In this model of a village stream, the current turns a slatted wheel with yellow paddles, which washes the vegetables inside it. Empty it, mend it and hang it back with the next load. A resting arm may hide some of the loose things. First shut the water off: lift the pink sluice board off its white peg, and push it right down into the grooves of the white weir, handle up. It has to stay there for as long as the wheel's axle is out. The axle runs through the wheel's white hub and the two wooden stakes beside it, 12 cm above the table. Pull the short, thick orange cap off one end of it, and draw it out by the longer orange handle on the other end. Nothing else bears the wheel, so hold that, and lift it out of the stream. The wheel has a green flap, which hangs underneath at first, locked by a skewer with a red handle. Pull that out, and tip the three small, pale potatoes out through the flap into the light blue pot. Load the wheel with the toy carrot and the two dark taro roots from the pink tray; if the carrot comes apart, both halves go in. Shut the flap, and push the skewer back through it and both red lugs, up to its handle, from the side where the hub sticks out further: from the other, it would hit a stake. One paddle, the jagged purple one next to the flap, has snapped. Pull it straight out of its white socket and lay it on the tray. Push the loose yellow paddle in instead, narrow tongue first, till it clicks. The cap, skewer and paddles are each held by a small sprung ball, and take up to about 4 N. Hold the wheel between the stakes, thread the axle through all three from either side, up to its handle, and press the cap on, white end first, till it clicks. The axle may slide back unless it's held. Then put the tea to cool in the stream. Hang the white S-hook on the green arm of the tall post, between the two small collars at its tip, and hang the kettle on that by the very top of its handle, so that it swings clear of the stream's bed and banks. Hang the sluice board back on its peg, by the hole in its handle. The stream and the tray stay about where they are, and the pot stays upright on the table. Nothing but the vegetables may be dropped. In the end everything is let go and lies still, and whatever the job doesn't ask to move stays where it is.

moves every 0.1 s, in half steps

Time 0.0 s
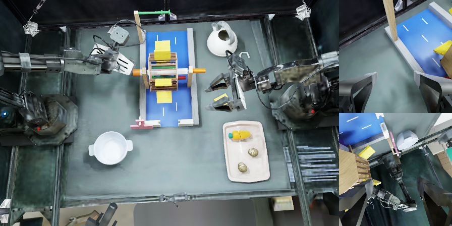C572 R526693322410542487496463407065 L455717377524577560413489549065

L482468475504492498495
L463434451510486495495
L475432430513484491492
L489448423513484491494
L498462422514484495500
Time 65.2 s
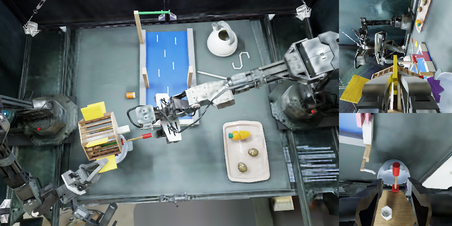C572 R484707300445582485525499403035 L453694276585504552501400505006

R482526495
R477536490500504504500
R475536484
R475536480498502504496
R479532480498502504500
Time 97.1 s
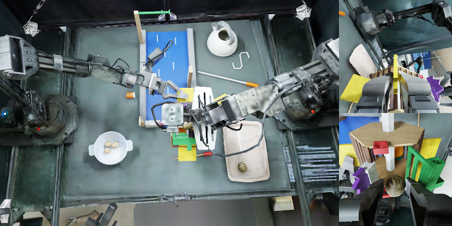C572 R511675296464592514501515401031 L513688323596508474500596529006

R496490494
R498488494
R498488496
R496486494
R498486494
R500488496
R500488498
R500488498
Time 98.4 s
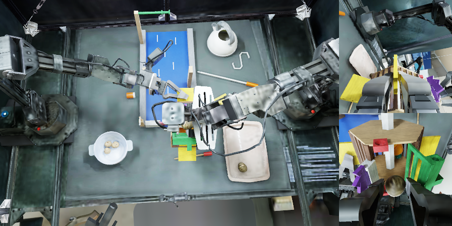C572 R510674296462592513501514401031 L513688323596508474500596529006

hold
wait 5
R500512502
R502524504
R502524502
R504516504
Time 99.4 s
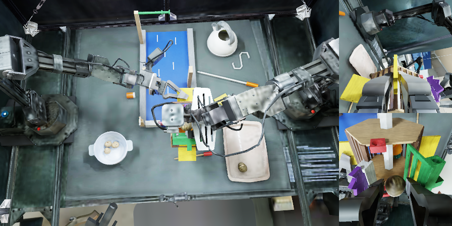C572 R510676296461591512502514401031 L513688323596508474500596529006

R506510504500502496514
R506508504500502498508
R506508504
R504508502
R504506502
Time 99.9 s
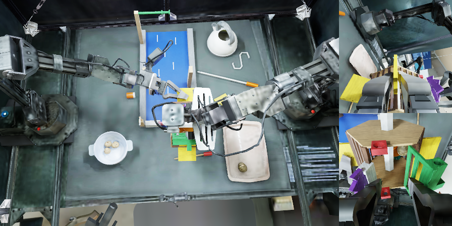C572 R510676296462592512501514401039 L513688323596508474500596529006

R502504502
hold
R505466490
R506430478
R535418462494496502504
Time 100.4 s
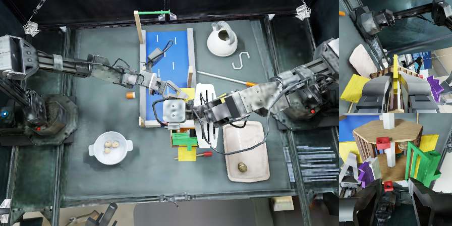C572 R512670296463592513500514401039 L513688323596508474500596529006

R562430446490490503500
R578462445488488505508
R578492453489490507506
R573518461492492505500
R565538465494494504500
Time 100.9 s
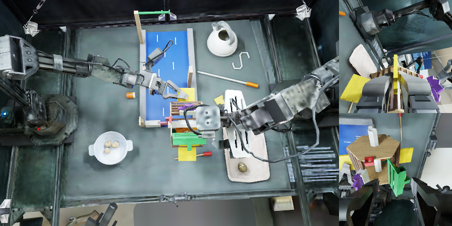C572 R527665287458591504504506400047 L513688323596508474500596529006

R560552468496494504500
R556558472498494504500
R552564474498494504506
R550568476500496504506
R548570477500496502500
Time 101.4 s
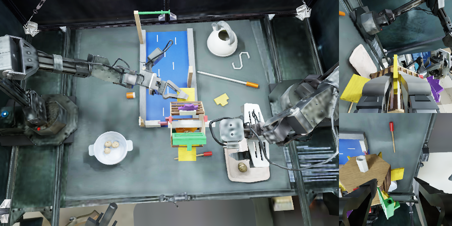C572 R539677282455589500505503400053 L513688323596508474500596529006

R546574477500496502500
R542576479
R541576481500496502500
R541576483
R541578483502496504500
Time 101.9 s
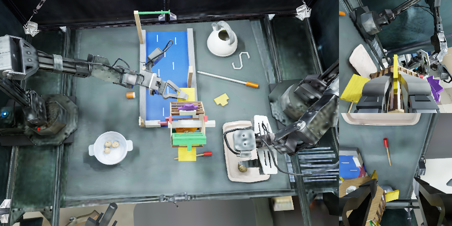C572 R549692279453588499504501400053 L513688323596508474500596529006

R539580483
R539580485502496502500
R539580485
R539582487502496502500
R537584485504496502500
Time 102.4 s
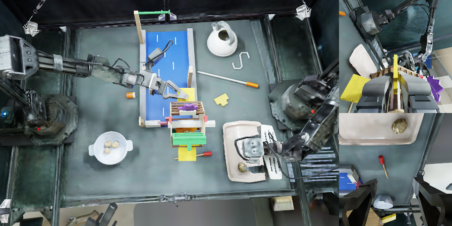C572 R557708277450587497503498400053 L513688323596508474500596529006

R537588487504496502500
R535582488506494500500
R527560494506494500500
R522552498506496500500
R518550497506498500500
